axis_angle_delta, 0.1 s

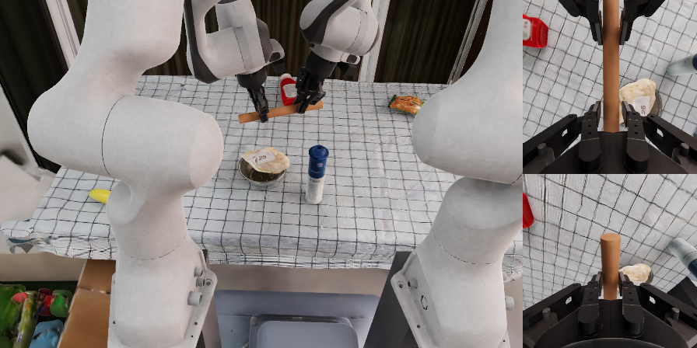R 575 -18 172, -12 36 -93, -95 -32 0, 23. L 538 88 171, 6 -19 -98, -95 -32 0, 32. Camera -447 65 903, 71 2 -70, 2 -100 0

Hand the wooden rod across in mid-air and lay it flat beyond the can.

right position: -0.1 0.0 0.1; rotation: -0.06 0.83 -0.56 0.1; gripper: 0.0
left position: 0.1 0.0 -0.1; rotation: 0.27 -0.08 0.96 0.1; gripper: 6.0
